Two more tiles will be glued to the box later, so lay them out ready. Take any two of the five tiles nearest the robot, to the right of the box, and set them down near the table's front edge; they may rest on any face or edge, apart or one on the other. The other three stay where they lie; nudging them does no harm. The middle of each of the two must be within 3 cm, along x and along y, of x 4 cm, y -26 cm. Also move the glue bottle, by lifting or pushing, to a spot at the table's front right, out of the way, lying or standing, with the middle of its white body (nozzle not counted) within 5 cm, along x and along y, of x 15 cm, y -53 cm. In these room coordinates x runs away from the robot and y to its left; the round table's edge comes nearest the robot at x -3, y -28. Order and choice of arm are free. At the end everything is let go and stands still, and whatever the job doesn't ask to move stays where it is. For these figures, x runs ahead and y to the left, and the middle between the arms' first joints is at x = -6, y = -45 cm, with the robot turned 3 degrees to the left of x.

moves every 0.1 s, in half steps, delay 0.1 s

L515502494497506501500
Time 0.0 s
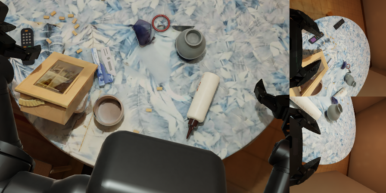C580 R606768316499559580600501501095e564698195 L415743339535583544580498440095e421699235

L527504488497510503500
L555510474494520506492
L578514462491528510492e456486479
L600518451490536511482e446480480
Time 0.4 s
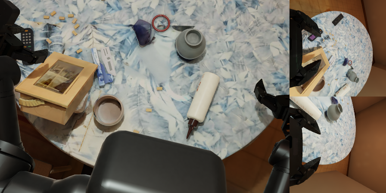C580 R606768316499559580600501501095e564698195 L423744336536585538574499432092e420698234

L609524437489544515485
L614528430489544515477
L611528431489544515483
L610530427491544516477e476490515
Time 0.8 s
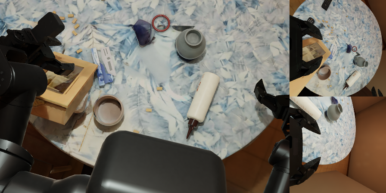C580 R606768316499559580600501501095e564698195 L444749324535591520551499414070e413696232

L607528426492544516483e480492523
L601530422494544517478
L600532419496544518484
L596536414496544518482
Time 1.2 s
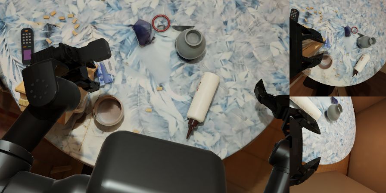C580 R606768316499559580600501501095e564698195 L465755309527596506523500403046e411695235

L591540410497544516488
L580546404499544516492e517506518
L575550400501544517500e525508514
L559554404503542518500
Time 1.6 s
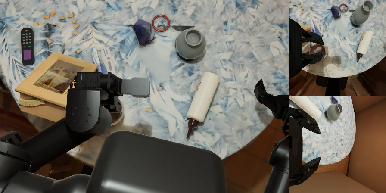C580 R606768316499559580600501501095e564698195 L482764291515599499493500400032e415697237

L553556402501540517500
L535556419502534513500
L523552436503528511500
L507542460501518509500
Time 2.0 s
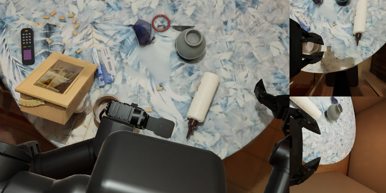C580 R606768316499559580600501501095e564698195 L491775274504600500467501406031e420699235

L504532476499512504500
L499516491499506502500
L499506496
hold
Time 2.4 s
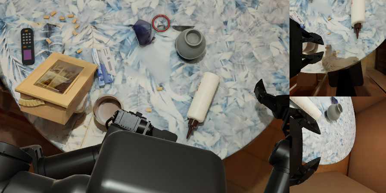C580 R606768316499559580600501501095e564698195 L491780270501600500460500408031e422699234

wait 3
L504520499500498500500
L508542501
L504548501499496502500
L499548502
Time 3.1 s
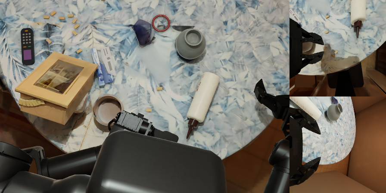C580 R606768316499559580600501501095e564698195 L493785270501600500461500408031e424699234

L499536502
L497524503
L499510504500498500469
L499502504500498500469
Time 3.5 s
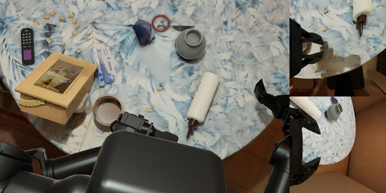C580 R606768316499559580600501501095e564698195 L493792270500600500462500408026e426700233

L499500502500498500480
L498500499500498500493
L497500501500500500492
L498500499500500500492
L498490499
L498478499
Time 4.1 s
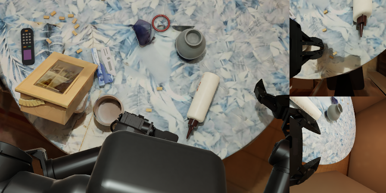C580 R606768316499559580600501501095e564698195 L493792270500600500462500407009e426700233

L497468501e487498515
L498462499e486496517
L503474505
L503490505
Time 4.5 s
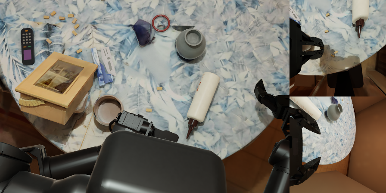C580 R606768316499559580600501501095e564698195 L493786270500600500462500407009e424700235

hold
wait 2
L488496486
L478494470
L450496441
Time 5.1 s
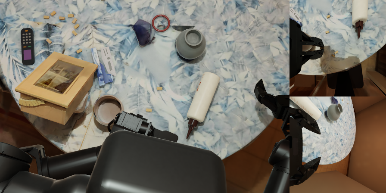C580 R606768316499559580600501501095e564698195 L491785269500600501462501407009e422699234

L426494429
L395496434
L382498449
L383508478
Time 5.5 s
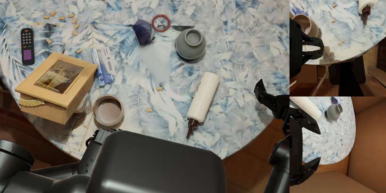C580 R606768316499559580600501501095e564698195 L475784258501600501462501407009e407693228

L398516496
L432526509
L460536508
L480534502
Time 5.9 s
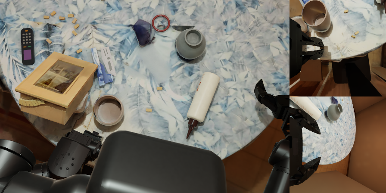C580 R606768316499559580600501501095e564698195 L459788257501600500462501407009e394684227

L487526500
L499512497499498502516
L500504500500498500516
L501502503500500500513
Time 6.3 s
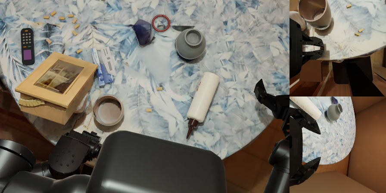C580 R606768316499559580600501501095e564698195 L457792257500600500463500407014e395685226

L498500499500500500505
hold
hold
hold
